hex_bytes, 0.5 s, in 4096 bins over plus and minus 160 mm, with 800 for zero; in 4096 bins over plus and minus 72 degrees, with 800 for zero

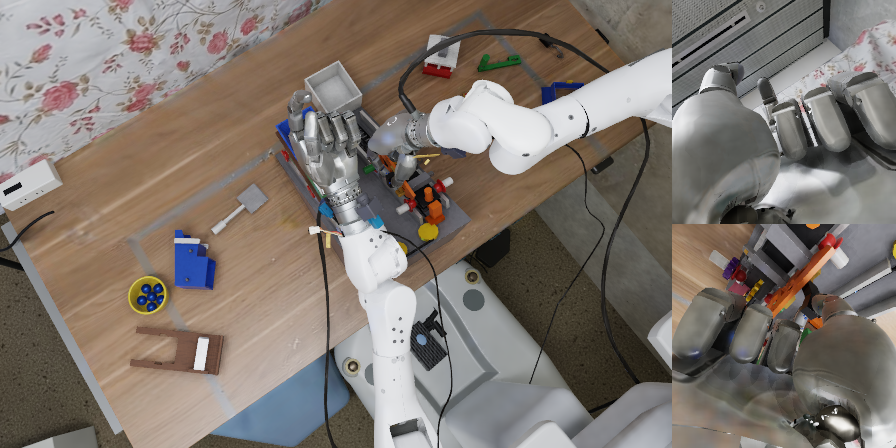R 105 971 330, 20 93 -32, 44 -38 -82, 8, tips -55 -153 232, -54 -168 233, -29 -143 139, -8 -143 134, 11 -149 126. L -32 654 322, 11 -97 20, -21 17 96, 19, tips -62 152 219, -61 180 220, -33 153 124, -12 156 120, 8 161 112. Camera 1205, 0 97 24, 100 0 0

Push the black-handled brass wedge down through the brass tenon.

7FB8138D6800800800FFF800800800800800800800800800800800800800800800800800800800800800C5E800800800800800800800800800800800800800800800
